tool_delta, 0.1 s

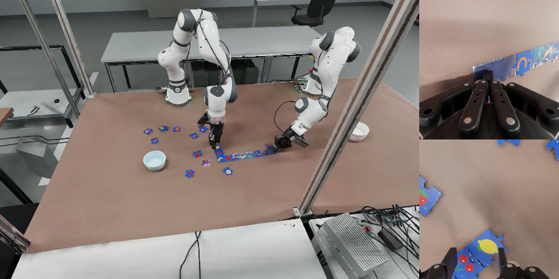R 40 949 979, 0 100 -2, 43 1 90, 53. L 377 971 959, -56 82 -8, -82 -57 -11, 0. Camera 987, 0 68 73, 100 0 0

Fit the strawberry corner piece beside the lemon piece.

R526476499499501530507 L500498505500500500499
